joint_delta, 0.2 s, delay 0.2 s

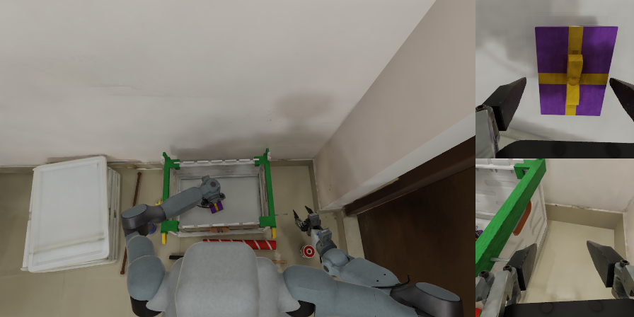R joints -22 -14 -79 127 62 25 15, 310 -333 331, 78 26 -57, 31 -95 0, 60. L joints 20 -64 52 -75 -136 11 -67, 396 88 59, -1 1 -100, 39 -92 -1, 90. Camera 65 -25 1568, 37 -1 -93, 0 -100 2

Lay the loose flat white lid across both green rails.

R500500500500500500500501 L466599500287568417428483
